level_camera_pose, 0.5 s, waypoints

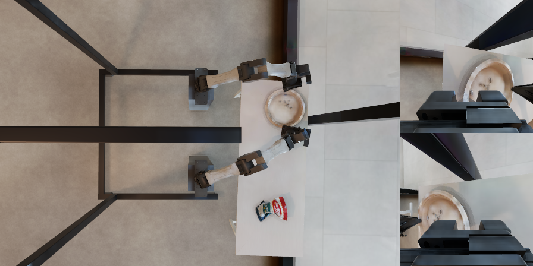R 517 1968 41, 33 87 38, -1 40 -91, 11. L 520 1968 252, 32 87 -37, 1 -40 -92, 11. Camera 1998, 2 100 0, 100 -2 0
R629992260533587538499540409011 L630992313532587463501460408011

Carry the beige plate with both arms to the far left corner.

R629991260534586537499540408026 L630991314532587463501461408026
